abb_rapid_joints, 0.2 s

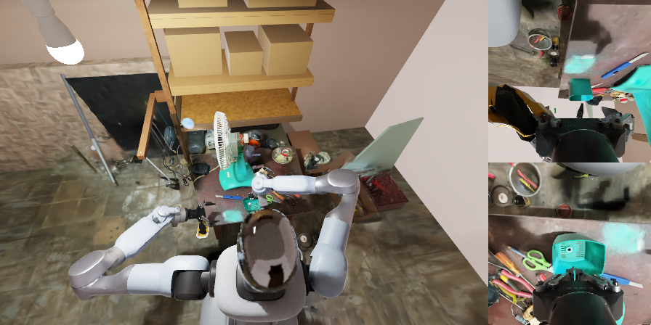R joints 43 65 -87 102 -21 18 -57, 479 -30 104, 26 6 -96, -20 98 0, 4. L joints 51 -7 8 -106 126 10 -44, 377 181 140, 26 -87 -42, 96 29 1, 103. Camera -117 61 1216, 62 -2 -78, -1 -100 2
T_ROB_R: MoveAbsJ [42.8,64.7,-87.2,102.1,-20.9,18.3,-56.7], vmax, fine, tool0;
T_ROB_R: g_MoveTo 4.0;
T_ROB_L: MoveAbsJ [50.9,-7.0,8.2,-105.7,125.9,10.3,-44.2], vmax, fine, tool0;
T_ROB_L: g_MoveTo 102.8;

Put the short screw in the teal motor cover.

T_ROB_R: MoveAbsJ [40.3,65.8,-88.3,100.0,-23.3,17.8,-54.9], vmax, fine, tool0;
T_ROB_R: g_MoveTo 0.0;
T_ROB_L: g_MoveTo 103.3;
